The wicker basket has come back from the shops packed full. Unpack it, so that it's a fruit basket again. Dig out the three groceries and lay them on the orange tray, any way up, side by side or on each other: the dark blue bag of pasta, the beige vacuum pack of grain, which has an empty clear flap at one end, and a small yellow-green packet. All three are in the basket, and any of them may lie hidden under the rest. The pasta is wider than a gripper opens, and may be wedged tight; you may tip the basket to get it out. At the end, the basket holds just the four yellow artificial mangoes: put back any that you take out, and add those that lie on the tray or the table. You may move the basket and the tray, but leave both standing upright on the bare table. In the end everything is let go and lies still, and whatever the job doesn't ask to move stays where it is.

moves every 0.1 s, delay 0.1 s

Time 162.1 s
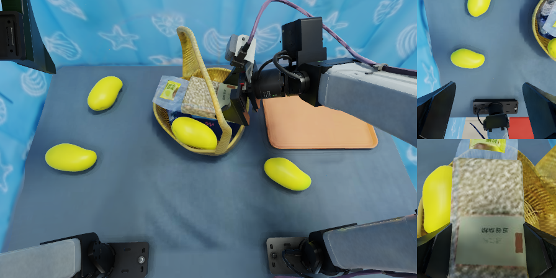C567 R509610321409540514516502599078 L435564306501589546600498501087

R500501502
hold
R500502501
R500503500
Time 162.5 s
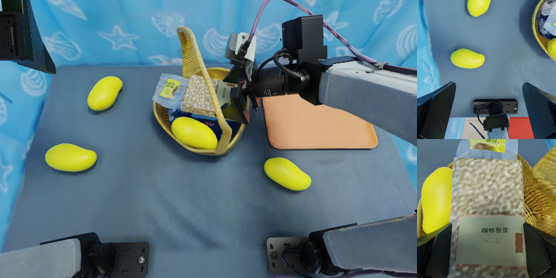C567 R509609322409539515516501599078 L435564306501589546600498501087

R500503500
R500503500
R500503500
R500503500
R500503500
R510504492496500500490 L504504499498497498495
R519505484493498501490 L508507497495494496495
R532503482493499501490 L513511497494491493500
R539499481495498502490 L517515498492490491500
R526496484497497502490 L514514498492492492500
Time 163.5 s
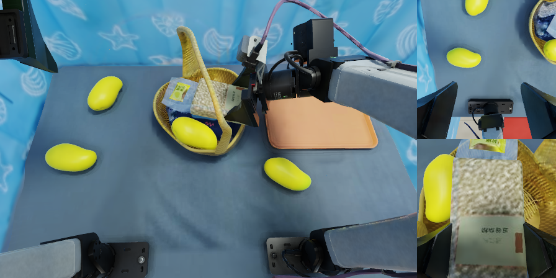C567 R518611320410541515519505598078 L437565306503589545600494507082

R526494486499499502490 L515514499492491492500
R528494487500501502490 L517516499492490491500
R521495487498501503490 L515514498493491492500
R527492495501507502490 L516515499492490491500
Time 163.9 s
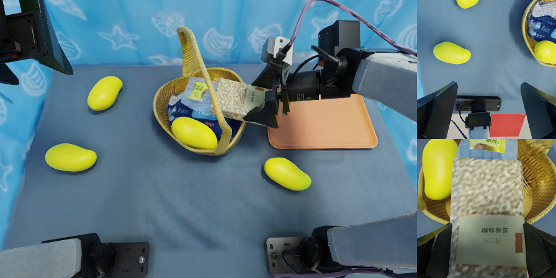C567 R529610320411542519522503597078 L441569306505592540598488515082

R528489499503511501490 L518514501492489490500
R522489498503510501490 L517513502493491491500
R526489496502514501490 L520516501492490490500
R528492494499517502490 L522517501491489489500
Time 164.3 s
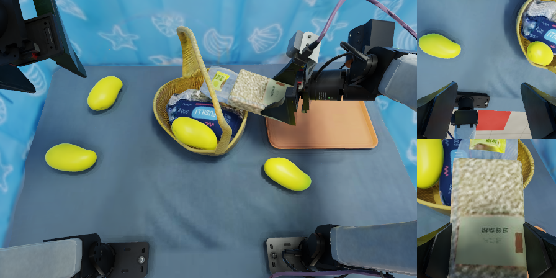C567 R538606323414541532533497594078 L444572306507593535596484525082

R535495493497522502490 L525519500489487488500
R539495495497524501490 L526519501489486487500
R540497497498525500490 L526520500487485488500
R540499498498526500490 L527519499487485488500
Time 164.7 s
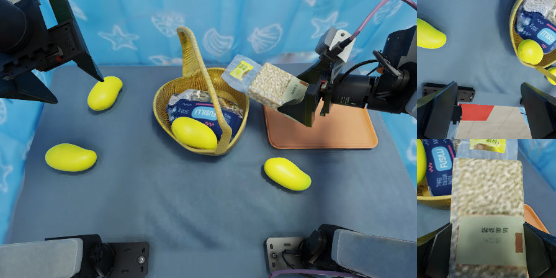C567 R552603322425540553557498582078 L451578306512596526589478540082

R542504499498526500490 L526518499487485489500
R543507500498527500490 L526518499486485490500
R544508501499527499490 L525517501487485490500
R545508501500528498490 L525518502487485490500
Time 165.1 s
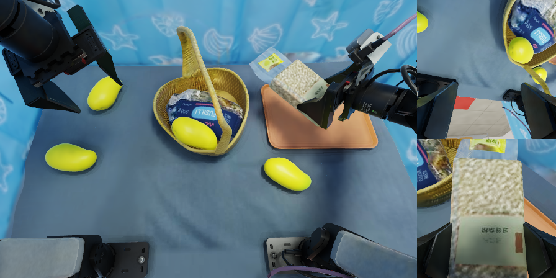C567 R565605321441541569576501565078 L457583306516597517581477553082

R546507503501528497490 L525518502487485490500
R548508504502528497490 L526518503487485490500
R550511505503528496490 L528518503487485491500
R551514505504529496490 L529518502487484491500
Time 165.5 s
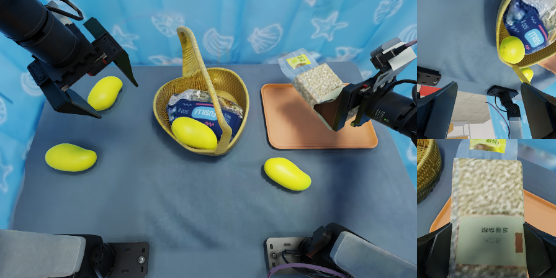C567 R577609321460542582590501543078 L463588307521597509572479566082

R538510505504522496490 L522513501490488493500
R539512505504522496490 L523513500490487494500
R542516506504523495490 L525515501489487494500
R538517504503521496490 L523514499489489494500
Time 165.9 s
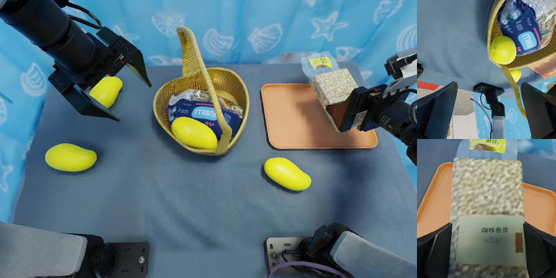C567 R586613322476541588597500526078 L469591308524597505563480575082

R540523502501523497490 L525516499488488494500
R541523502501524497490 L528517499487486495500
R541528501500523496490 L532519498486485495500
R536530500499521496490 L532520498486485495500
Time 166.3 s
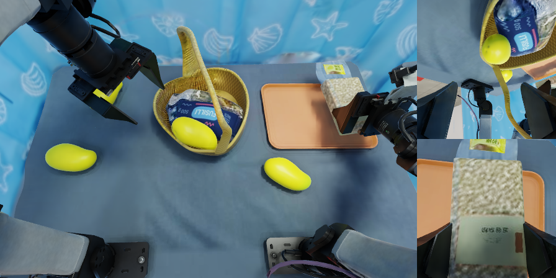C567 R593621321488544589599503512078 L475595309526597500556485582082

R529522500500517495490 L524516498488487496500
R522518500501512495490 L520513498489488496500
R518514501502510494490 L519511498490490496500
R515515501501508495490 L518511496490491497500
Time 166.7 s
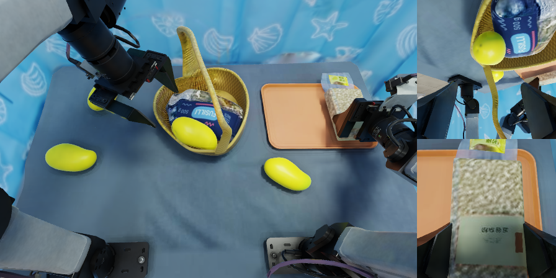C567 R597629321495547588600503503078 L480599309528596496546490588082

R513512499501508495490 L516510495491493497500
R511510499501507495490 L514509495491493497500
R510509498501506496490 L513509495491494497500
R508511497500506496490 L513510495491494497500
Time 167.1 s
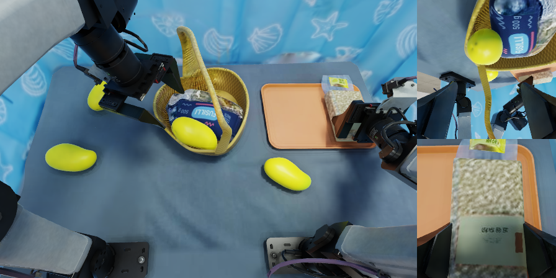C567 R598631322497547588600502502078 L483601310530595495541492591082

R507512496500506497490 L513509494491495498500
R505514494499506498490 L512509492491495498500
R504516492497506499490 L511509491490495499500
R503516492497506499490 L509508491491496499500
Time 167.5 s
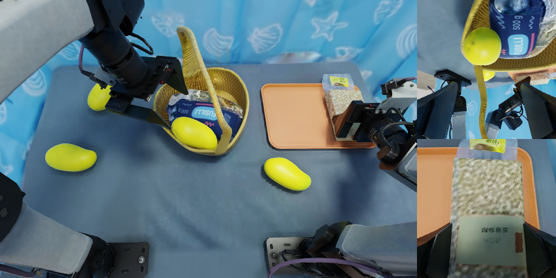C567 R599632323497546589600502502078 L486602310530595493537495593082

R503516491496506499490 L507507491492497499500
R503515491496506499490 L505506491493498499500
R503515491496506499490 L505505492493499498500
R503515491496506499490 L505504492494499498500
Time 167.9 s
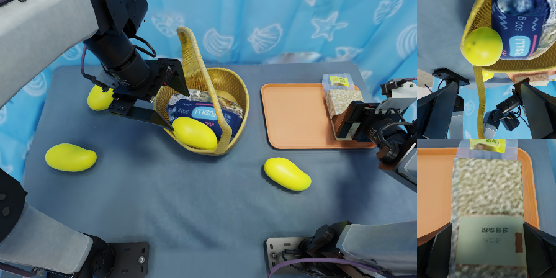C567 R599632323497546589600502502078 L486603309530595491536497593082

R503515491496506499490 L505504492494499498500
R503514491496506500490 L504504493494499499500
R503513491496505500490 L503502494496500499500
R503510493496504500490 L501501495497500500500
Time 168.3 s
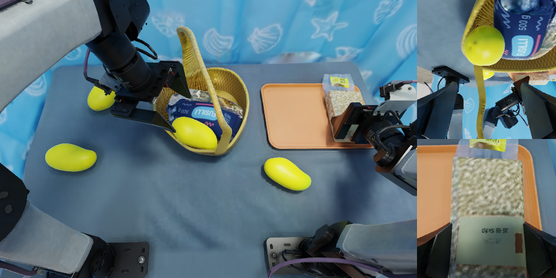C567 R599633322499545589600502501078 L487604309532594489535499594082

R503509494496503500490 L500499496
R502509495496503500490 L499499496
R502508495496502500490 L499499496
R502508495496502500490 L498499496
R502508495496502500490 L499499497
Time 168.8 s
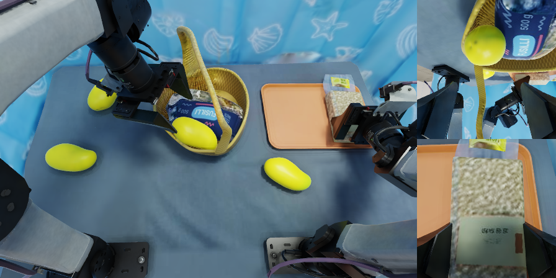C567 R599633322499545589600502500078 L488604308532594488535500594082

R501508495496502500490 L499499498
R501508495496502500490
R501508495496502500490
R502508495496502500490
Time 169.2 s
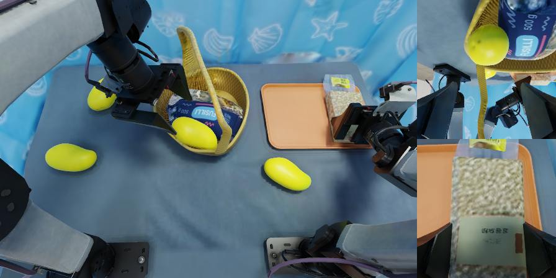C567 R599633322500545589600501500078 L487604307532594487535502594082

R502508495496502500490
R502508495497502500490
R501507495497502500490
R501507495497502500490
R499505494494502502490 L503506504503500499500
R497502492492502503490 L507513507505500499500
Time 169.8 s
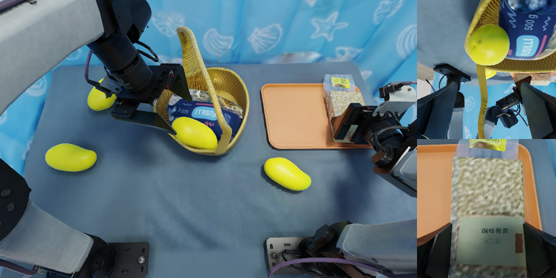C567 R599633322500545589600501499078 L487604307532594486535502594082

R498496492493501503490 L510521506504500499500
R499491492494501503490 L511525506505499499500
R500490491495499502490 L511525507505499499500
R501490491497498502490 L509524507505499499500
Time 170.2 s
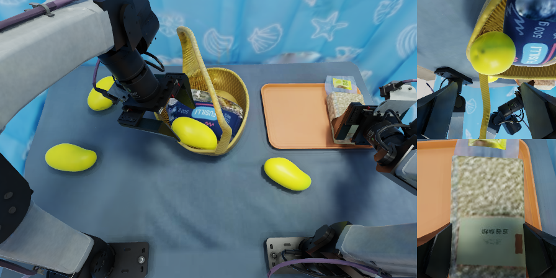C567 R599633320502550586600502496078 L490611305531594484536504593082

R501489493499497502490 L508517510506499498500
R503487495501497500490 L506516511505499498500
R504486496503497499490 L506515510505499498500
R504485498504497499490 L506514509504499499500
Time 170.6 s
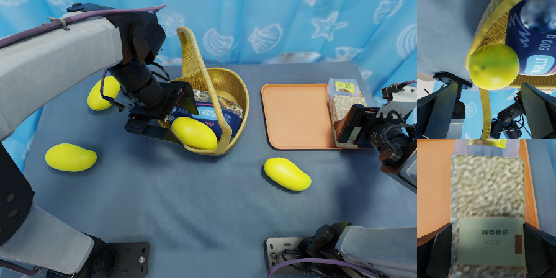C567 R601633318503553585600501496078 L491615305531594486536502593082

R504487499504497499490 L506514507504499499500
R503488500504497498490 L505514508504499499500
R502490501504497498490 L503512507503499499500
R501492501504497499490 L503510507
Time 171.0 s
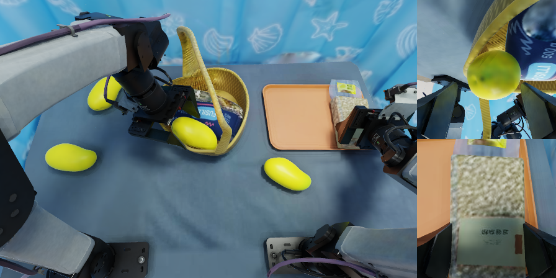C567 R601633317503552585600501495078 L492618304531594485536503593082

R500493500503497499490 L502508506502499499500
R499494499502497500490 L502507504
R499494499502497500514 L502506504501499500460
R499494499502497500509 L502506505502499500460
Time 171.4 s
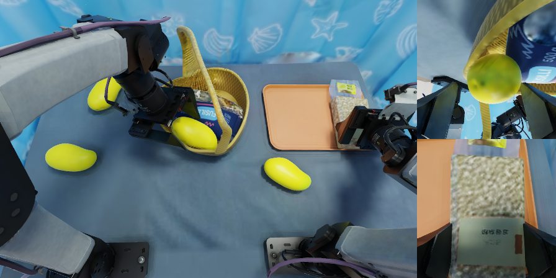C567 R601633317503552585600501495078 L492618304531594486535502594066

R499494499502497500508 L501505504501500500460
R498493501503497501500 L500505502500500500460
R499492502503497501500 L500505502500500500460
R499492503504497500500 L500504502501500500460
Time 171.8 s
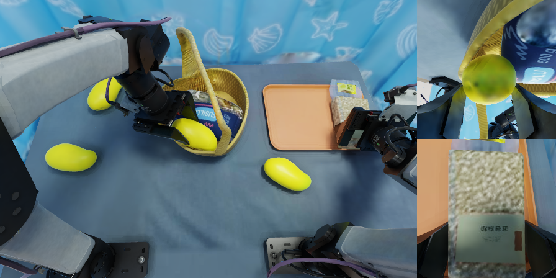C567 R602634316504554584600501495086 L492619305531594486535502594057

R498492504504497500500 L500504502
R498492504503498500500 L500503502
R498492504503498500500 L500503502
R498493504503498500500 L500502502
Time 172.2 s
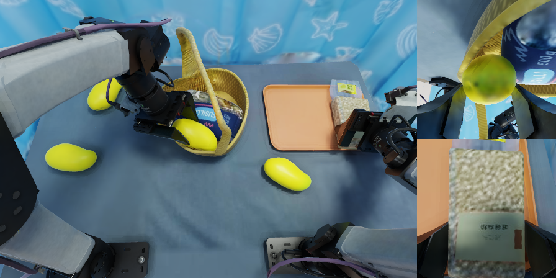C567 R602634316503553585600501496086 L492619305532594486535502594057

R499493504 L500502502
R499495504 L500501501
R500496503
R500496503
